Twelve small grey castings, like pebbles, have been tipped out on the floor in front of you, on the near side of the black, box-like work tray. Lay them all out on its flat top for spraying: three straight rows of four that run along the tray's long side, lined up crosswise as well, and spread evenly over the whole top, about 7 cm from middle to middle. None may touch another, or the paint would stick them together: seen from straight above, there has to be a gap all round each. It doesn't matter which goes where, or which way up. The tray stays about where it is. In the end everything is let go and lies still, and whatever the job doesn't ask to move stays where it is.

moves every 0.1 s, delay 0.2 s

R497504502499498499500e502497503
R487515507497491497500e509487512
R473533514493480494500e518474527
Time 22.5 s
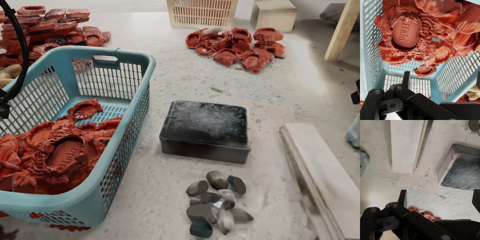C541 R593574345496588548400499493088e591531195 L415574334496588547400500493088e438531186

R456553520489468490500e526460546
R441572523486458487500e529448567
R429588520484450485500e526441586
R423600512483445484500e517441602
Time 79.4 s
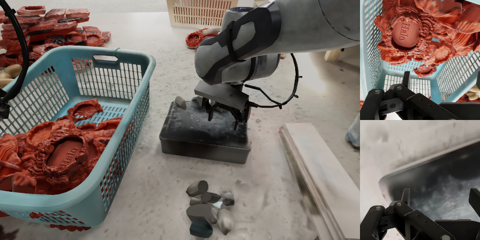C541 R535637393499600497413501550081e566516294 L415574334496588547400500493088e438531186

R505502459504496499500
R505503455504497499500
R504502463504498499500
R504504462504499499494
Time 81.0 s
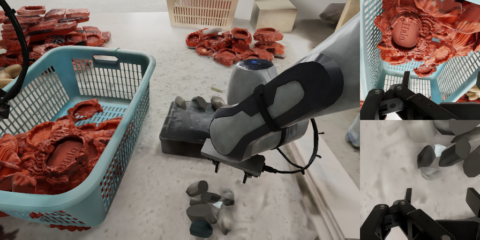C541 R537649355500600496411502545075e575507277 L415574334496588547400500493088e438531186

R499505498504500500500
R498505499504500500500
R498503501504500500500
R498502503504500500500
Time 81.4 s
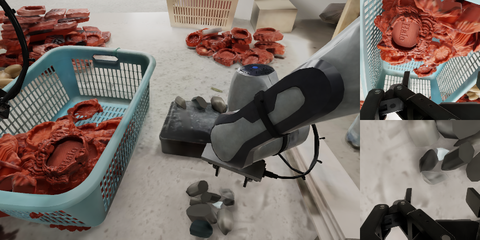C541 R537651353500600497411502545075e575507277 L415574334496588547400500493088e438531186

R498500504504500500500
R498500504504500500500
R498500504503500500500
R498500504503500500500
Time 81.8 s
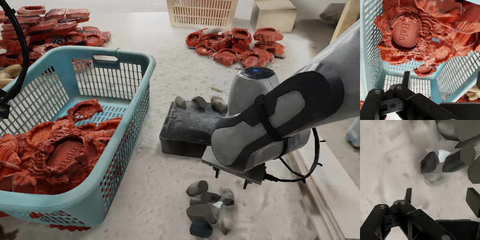C541 R537652353500600497411501545075e575507277 L415574334496588547400500493088e438531186

R499500503
R500500503
hold
hold
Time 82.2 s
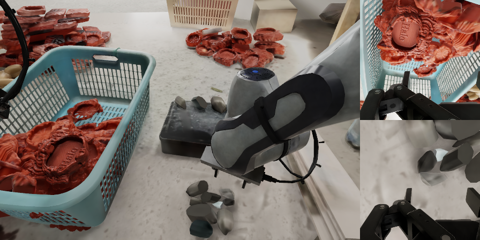C541 R536652353500600499411500545075e575507277 L415574334496588547400500493088e438531186

hold
hold
hold
hold
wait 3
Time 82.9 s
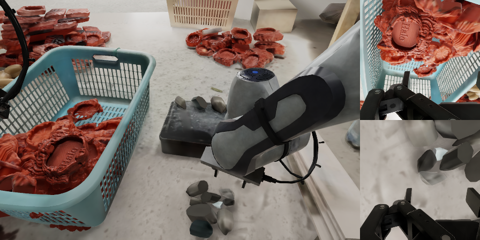C541 R537652354500600500411500545075e575507277 L415574334496588547400500493088e438531186

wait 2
R500508500
R500517500
R500527500
R500535500
R500537500
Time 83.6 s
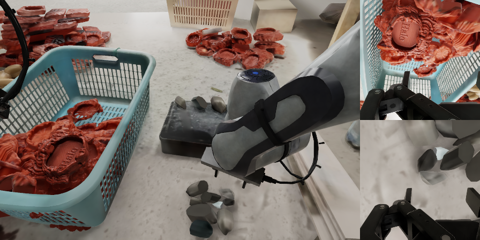C541 R537653354500600500411500545075e574507278 L415574334496588547400500493088e438531186

R499535501
R498530502
R498524503
R497518504
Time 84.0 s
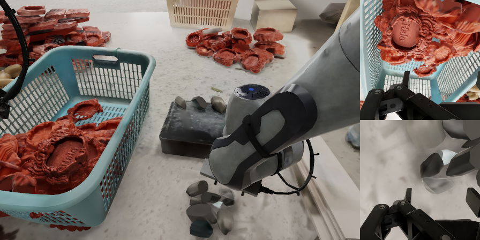C541 R537662353501600501411501545075e569510283 L415574334496588547400500493088e438531186

R497513505
R497509505
R497506505
R497505504
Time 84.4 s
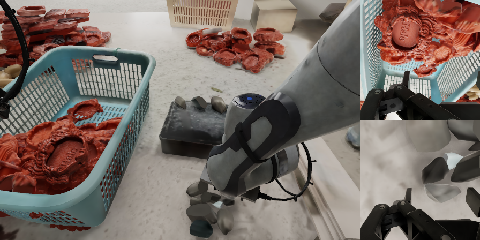C541 R538667353502600500411501545075e566512286 L415574334496588547400500493088e438531186

R497504504
R497505504
R497505504
R498504503
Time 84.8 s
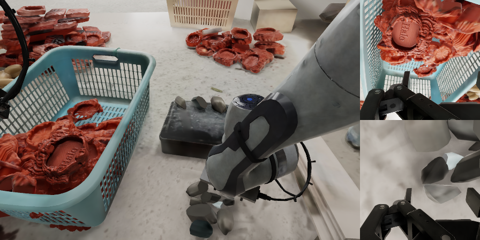C541 R537667353501600500411501545075e566512287 L415574334496588547400500493088e438531186

R499503502
R499501501500500500460
R499500500500500500460
R499499499500500500460
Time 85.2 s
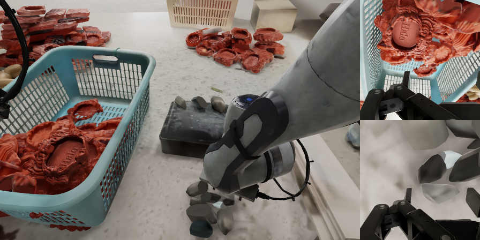C541 R537668354500600500411500545074e564513288 L415574334496588547400500493088e438531186

R500498498500500500460
R500499498500500500460
R500499498500500500460
R500499498500500500460
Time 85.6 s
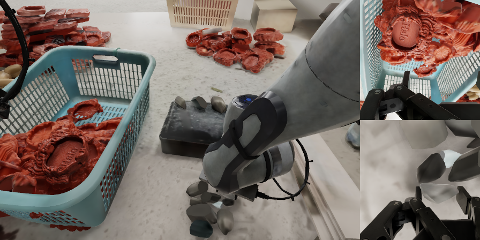C541 R537668354500600500411500545051e564514288 L415574334496588547400500493088e438531186

R500499498
R500499498
R500499498
R500499498
R500493498
R501488498
R501477499
R502467499
R503454500
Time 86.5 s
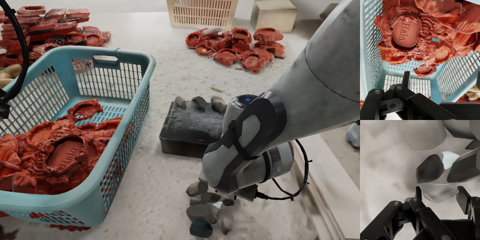C541 R536668354500600500410500545051e565513288 L415574334496588547400500493088e438531186

R504444501
R505441505
R505442510
R506458509
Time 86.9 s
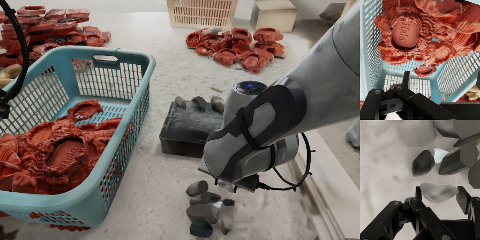C541 R535658355499600500410499544051e569510282 L415574334496588547400500493088e438531186

R507475507
R508489504500501496490
R509496503500501496490
R509498503500501496490
